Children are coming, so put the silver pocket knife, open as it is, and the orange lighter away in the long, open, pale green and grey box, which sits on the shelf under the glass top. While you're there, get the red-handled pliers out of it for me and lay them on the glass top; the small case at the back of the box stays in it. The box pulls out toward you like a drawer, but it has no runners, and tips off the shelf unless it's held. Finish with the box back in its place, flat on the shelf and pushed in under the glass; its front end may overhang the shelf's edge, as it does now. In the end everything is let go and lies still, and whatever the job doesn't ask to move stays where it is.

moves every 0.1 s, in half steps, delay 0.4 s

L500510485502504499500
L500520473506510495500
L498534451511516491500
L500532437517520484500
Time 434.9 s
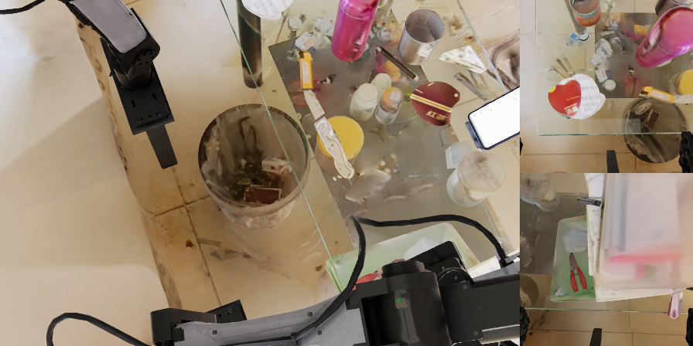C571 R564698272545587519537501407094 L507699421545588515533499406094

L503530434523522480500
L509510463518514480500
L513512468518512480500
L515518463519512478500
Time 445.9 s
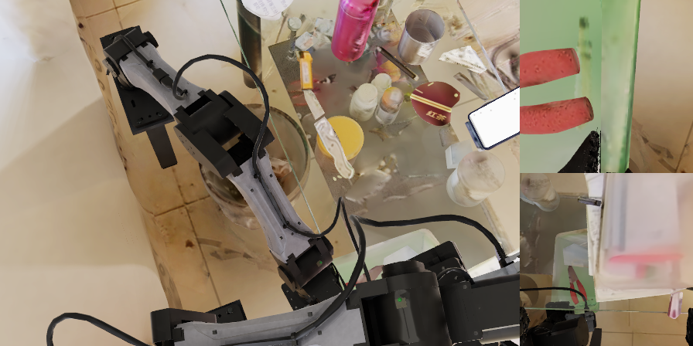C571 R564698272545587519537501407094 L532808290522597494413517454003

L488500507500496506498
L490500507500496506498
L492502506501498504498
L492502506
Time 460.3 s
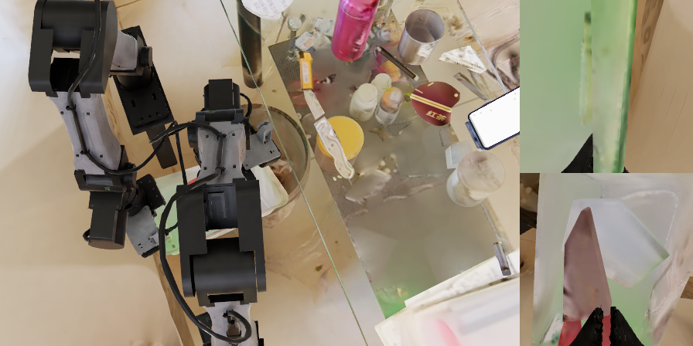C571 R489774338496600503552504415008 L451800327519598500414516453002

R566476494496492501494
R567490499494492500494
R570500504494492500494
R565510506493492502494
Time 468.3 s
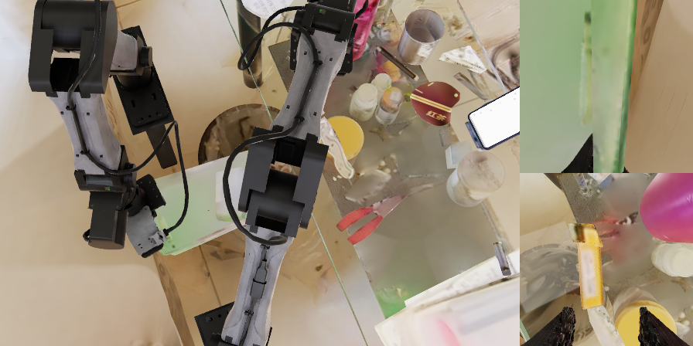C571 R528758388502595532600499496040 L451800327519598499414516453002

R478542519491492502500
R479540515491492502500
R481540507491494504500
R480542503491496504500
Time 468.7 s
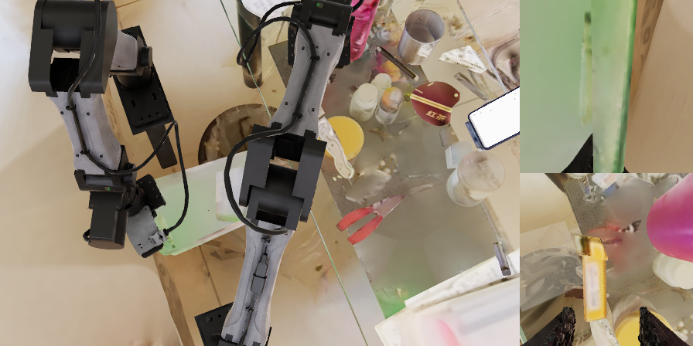C571 R527758391501595532600499500040 L451800327519598499414516453002

R482540503491496504500
R482542503491496504500
R482540503491496504500
R484538499493496504500
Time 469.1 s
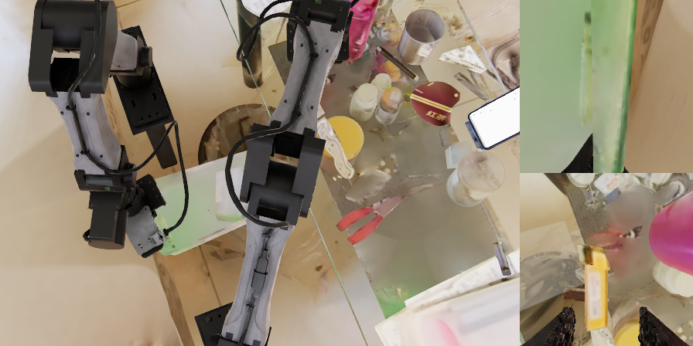C571 R527758393501595532600498502040 L451800327519598499414516453002

R488526499495498503500
R496508501
hold
hold
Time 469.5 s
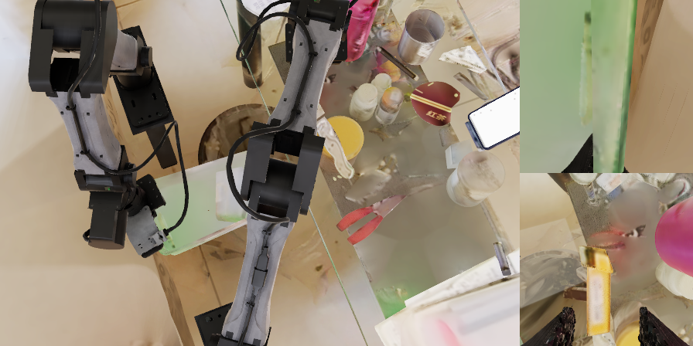C571 R526761393500595530600499503040 L451800327519598499414516453002

hold
R500516500501502498500
R499530502504506495500
R498554506507508492500
R501556517512512487500
R508526531520512487500
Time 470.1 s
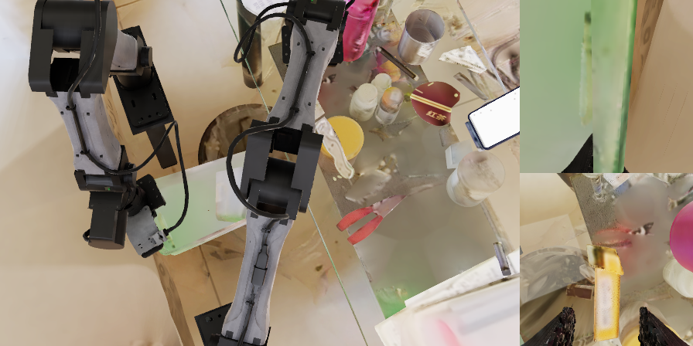C571 R525763393499596528600500504040 L451800327519598499414516453002

R516508538522512488500
R516508532517510490500
R500500500500500500500
R500500500
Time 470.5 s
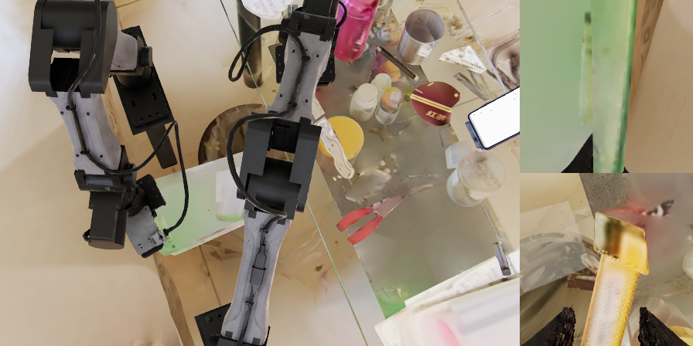C571 R522775390500597525600499503040 L451800327519598499414516453002

hold
hold
R501498502
R500496506
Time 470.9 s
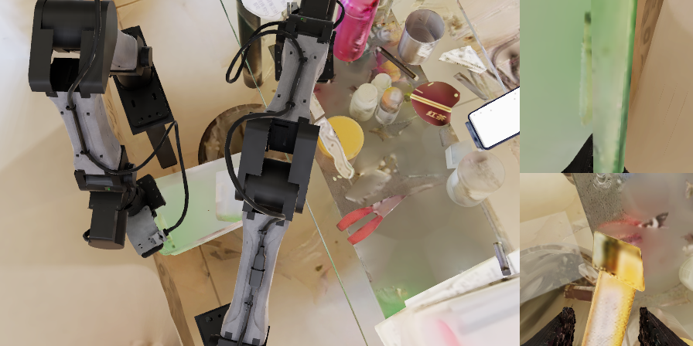C571 R522775391501596527600499502040 L451800327519598499414516453002

R501496511
R500498513
R500498508
hold
R500498500500502500460
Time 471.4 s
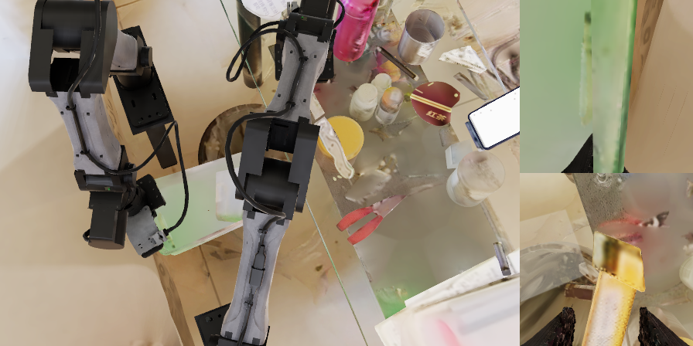C571 R522775391500596526600499502040 L451800327519598499414516453002

R500498500500502500460
R500498500501502498479
R502498501501502498479
R502498501501500498479
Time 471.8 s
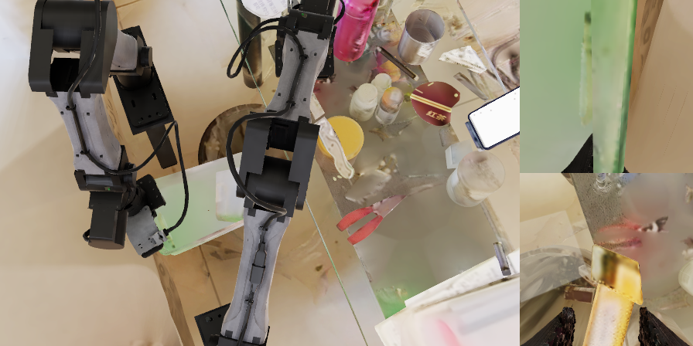C571 R522775393500596527600499503022 L451800327519598499414516453002

R501488496
R502476494
R500450485
R497422480
R497412480
R499400483
R501402496511500497490
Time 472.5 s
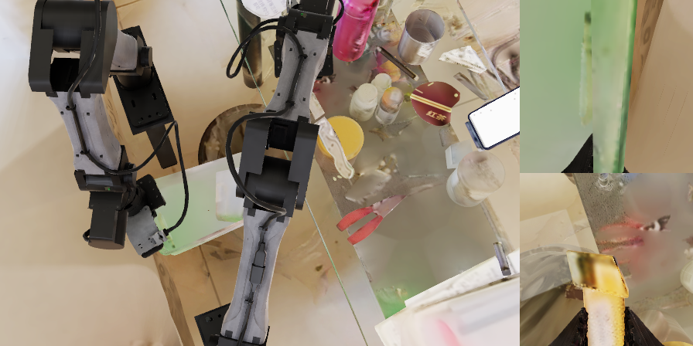C571 R522775392500597526600499503022 L451800327519598499414516453002

R503410505513500498490
R504422507513500498490
R504432507513502498490
R504436507512502495490
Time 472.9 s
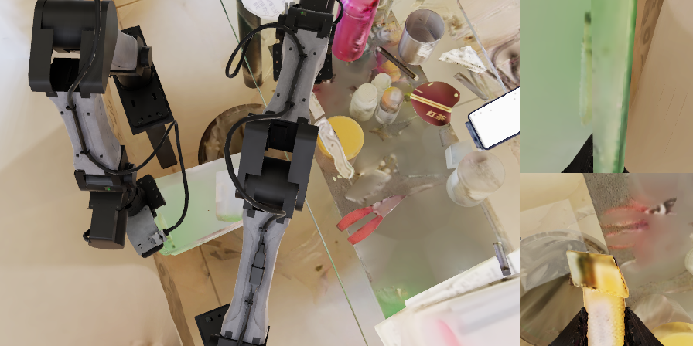C571 R521773389499598521600501503022 L451800327519598499414516453002

R506436508512502495490
R504442507511500497490
R504454507511500497490
R502474507507500498490
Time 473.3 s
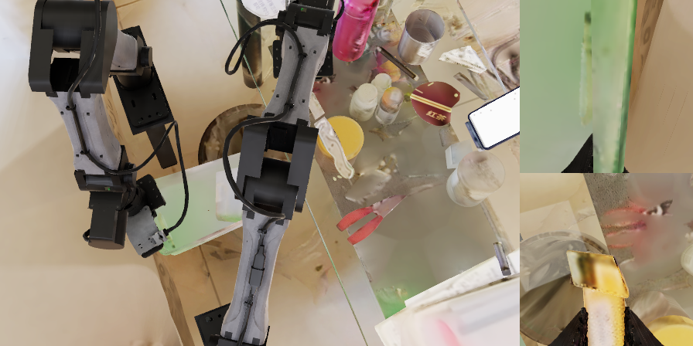C571 R521770389499598522600500503022 L451800327519598499414516453002

R501496502
R501512498
R501516498
R501514498
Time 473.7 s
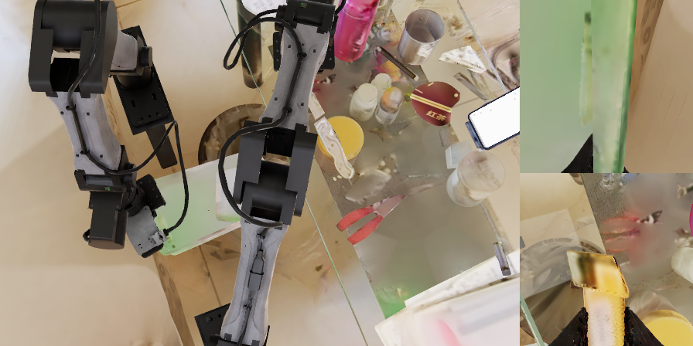C571 R521761390500596528600499503022 L451800327519598499414516453002

R501514498
R501514498
R501514498
R501514498
R501514498
R501514498
R494514486495496503490
R488512471493492504490
R475512445490484507490
R467496428491476508490
R465468435500474508490
R461442447508472509490
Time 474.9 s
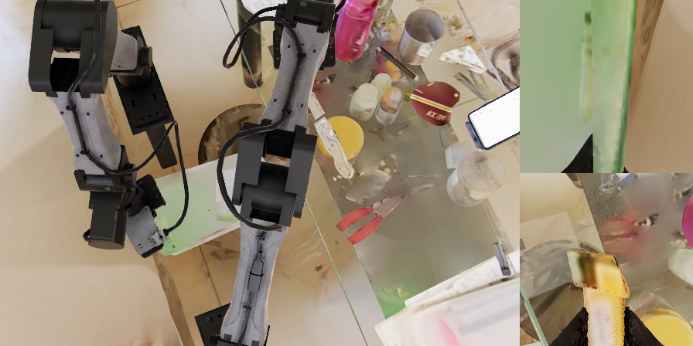C571 R521762389500596526600499503022 L451800327519598499414516453002

R458440450511470512490
R454454443507468512490
R450466437502466513490
R446474434502466513490
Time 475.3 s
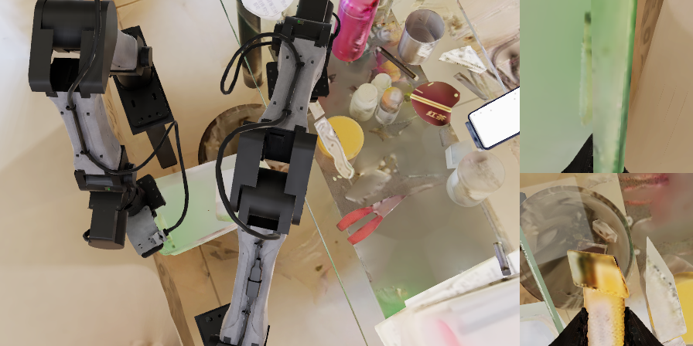C571 R517769375495599512599504510022 L451800327519598499414516453002

R445474432500466515490
R442478433502468515490
R439482436502470513490
R436488435502472513490
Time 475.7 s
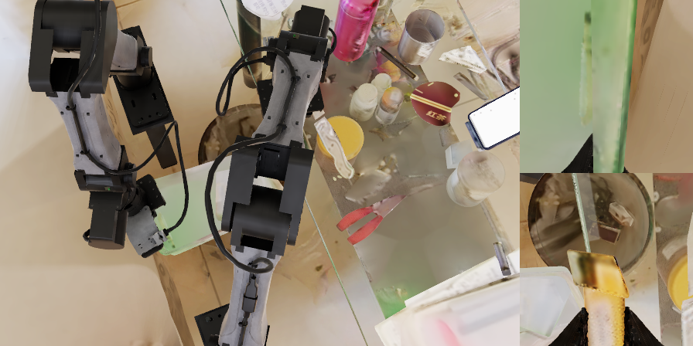C571 R512766362489599508597509524022 L451800327519598499414516453002

R430498446505476512490
R427508458507482512490
R427514464509486511490
R426522474510490509490
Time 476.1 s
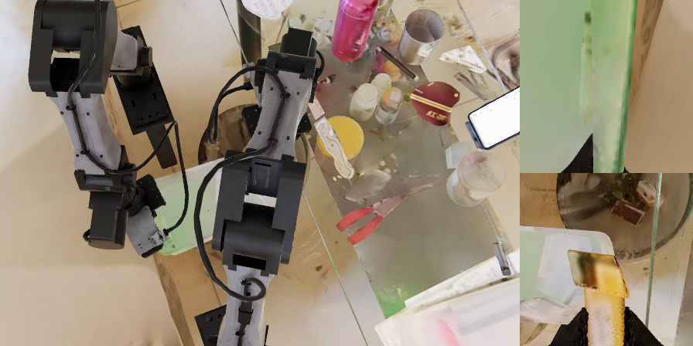C571 R505766351484599501593514534022 L451800327519598499414516452002

R426526483512496508490
R428526491514502508490
R448512501514504508490
R458510507514506508490
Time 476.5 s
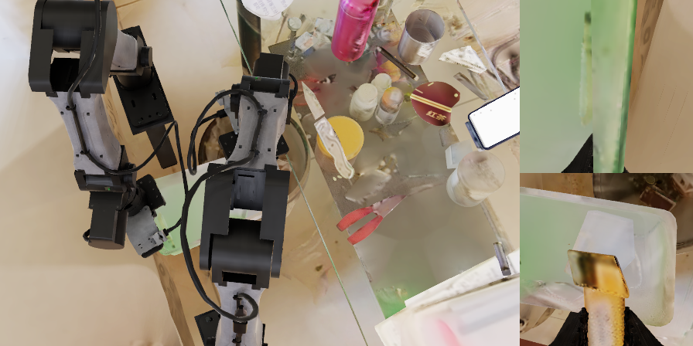C571 R494772340482598495588518544022 L451800327519598499414516452002

R464508510514506508490
R462514503512506508490
R462512501510504509490
R467508505510504509490
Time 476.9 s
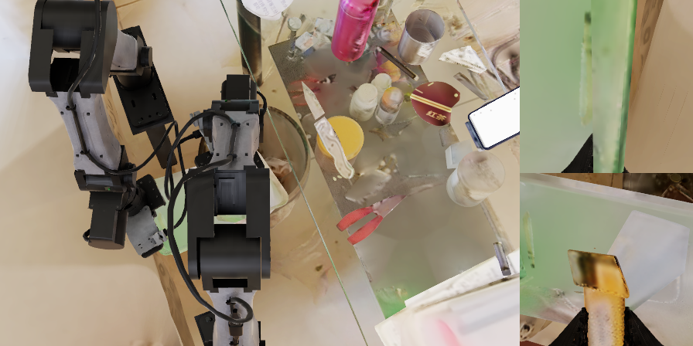C571 R486778337482598496587518545022 L451800327519598499414516452002

R473504507508504509490
R476504503506504508490
R477506502504502507490
R478510498504502507490
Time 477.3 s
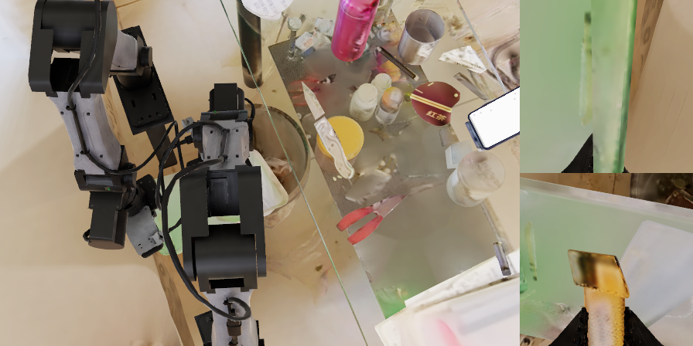C571 R482781336482598498588517545022 L451800327519598499414516452002

R478514496502502507490
R479516494502502507490
R483512495502502507490
R487510496500502508490
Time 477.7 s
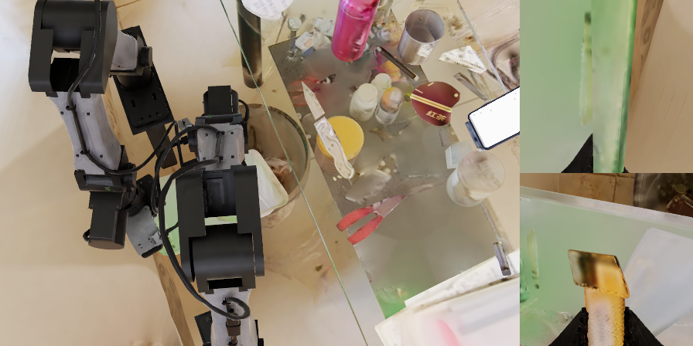C571 R480782337482598500588516545022 L451800327519598499414516452002

R488506497500502508490
R488506497500502508490
R488506497498502508490
R489506495498502508490
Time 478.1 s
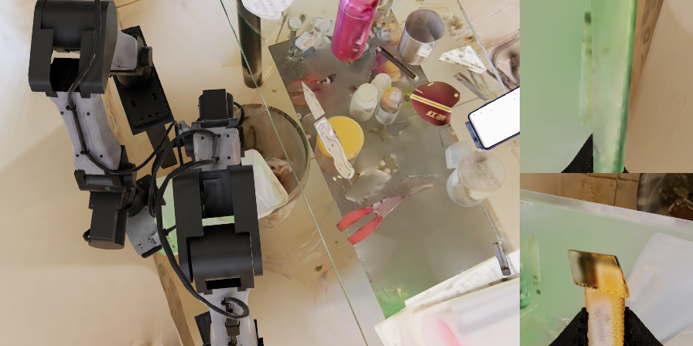C571 R479784336482598501588516545022 L451800327519598499414516452002

R492506493498502506490
R493506494
R497504497
hold
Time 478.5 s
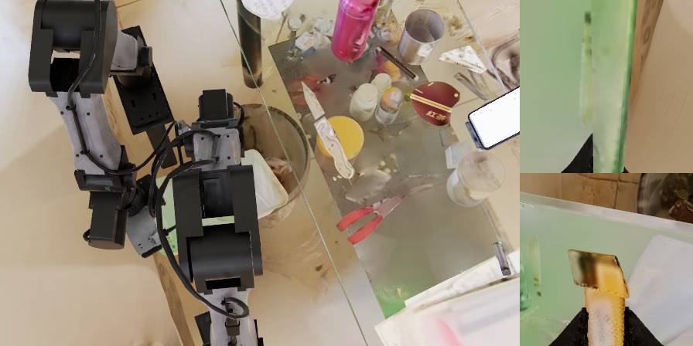C571 R478784337480598502588517545022 L451800327519598499414516452002

hold
hold
hold
R489504495
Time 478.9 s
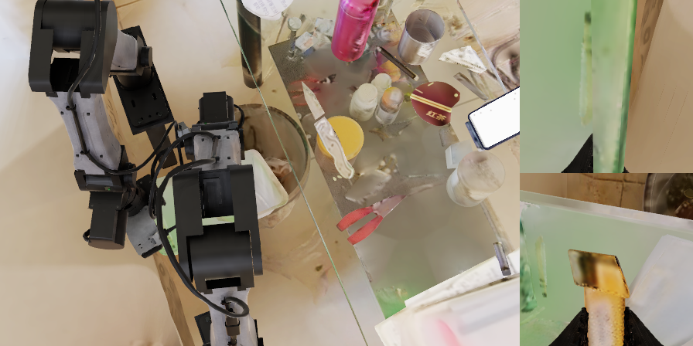C571 R478785336479598501588519544022 L451800327519598499414516452002

R478510491
R463522485
R456530481
R467542486
R478546496
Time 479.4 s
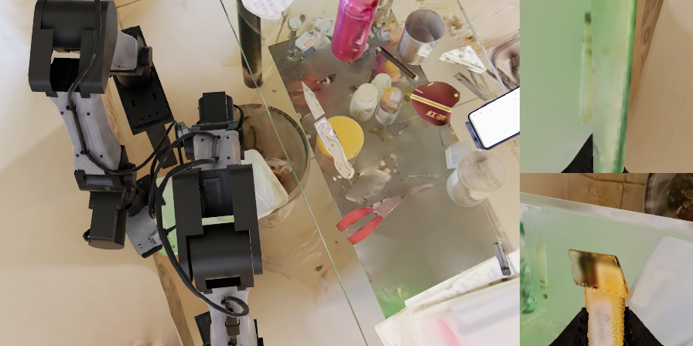C571 R476785335478598501588519544022 L451800327519598499414516452002

R491546504
R491542508
R493532508
R493526508
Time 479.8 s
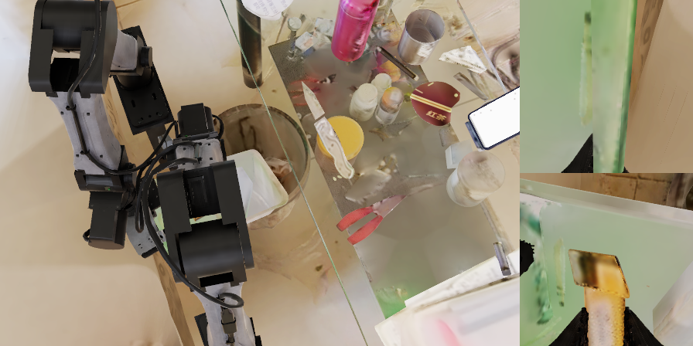C571 R470790332479598499587519545021 L451800327519598499414516452002

R496520507
R498520506
R499516504
R499518502
